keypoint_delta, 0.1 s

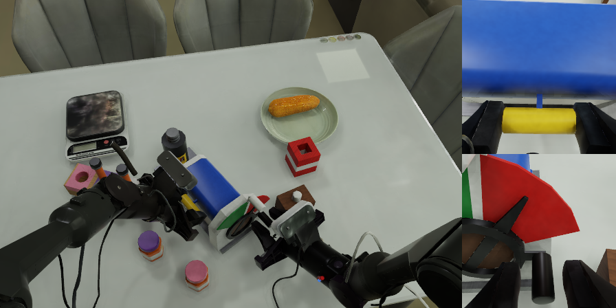R 70 686 325, -57 43 70, 78 3 62, 30. L -83 672 351, 48 79 38, 62 0 -78, 48. Camera 743, 0 82 58, 100 0 0

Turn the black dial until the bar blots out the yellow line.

R501498499496499499503497504 L501501500491502506506503487
